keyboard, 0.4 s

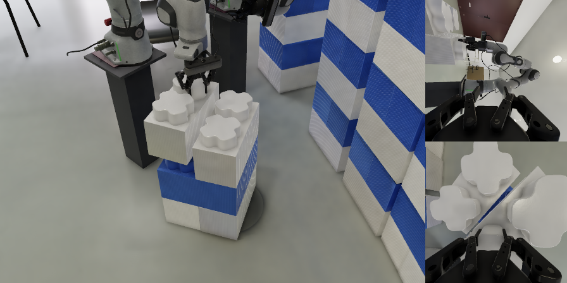R -83 814 1172, -1 100 0, -92 0 -39, 55. L 56 671 1554, -67 -32 -67, 28 -95 17, 64. Camera 1353, -2 67 75, 100 4 0

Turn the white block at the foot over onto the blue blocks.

R> x40
